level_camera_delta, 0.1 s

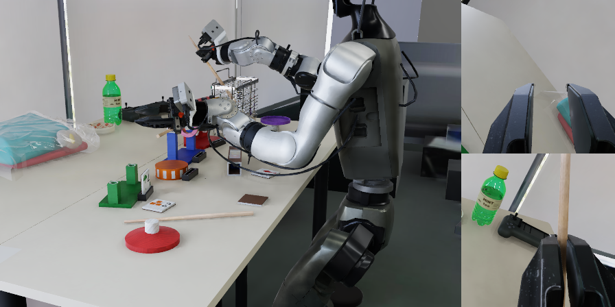R -87 154 1593, -75 6 66, 55 -50 66, 5. L -186 237 1112, -97 -2 -25, -17 -70 70, 21. Camera 400, 0 27 96, 100 0 0

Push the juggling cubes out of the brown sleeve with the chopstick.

R497482501499500500495 L501490488480504511501
